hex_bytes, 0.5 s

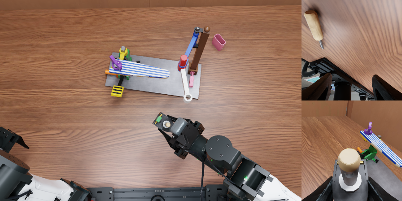R 47 696 169, -74 28 60, 57 -19 80, 40. L -406 812 102, 37 91 -18, 45 -1 89, 50. Camera 912, 0 95 33, 100 0 0

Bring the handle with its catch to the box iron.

7888AD604669671A13FFFA1C6178827F96E0844752
